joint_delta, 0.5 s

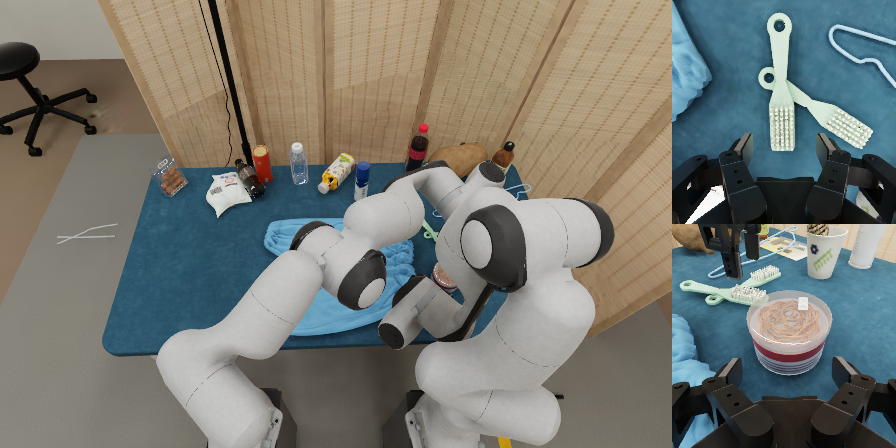R joints -25 15 40 -168 -123 115 129, 351 -279 43, 64 -54 -55, -64 -77 0, 85. L joints -42 61 -14 -56 20 117 -138, 520 -341 75, 8 5 -100, 58 -82 1, 60. Camera -154 27 1102, 57 0 -82, 1 -100 1

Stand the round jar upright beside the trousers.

R493562445531429475494500 L492534508510503520484500
